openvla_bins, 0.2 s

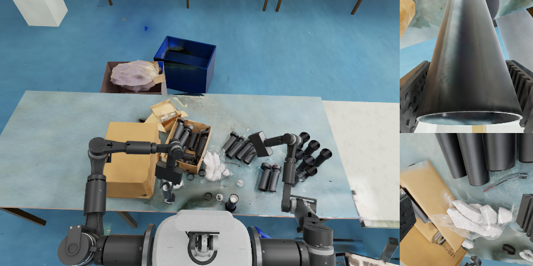R 294 88 1449, -57 21 80, 45 89 9, 80. L -181 297 1285, -20 86 47, 94 31 -17, 52. Camera 1436, 3 -55 -84

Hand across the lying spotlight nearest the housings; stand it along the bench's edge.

170 135 167 142 147 107 255 128 128 128 128 128 128 36
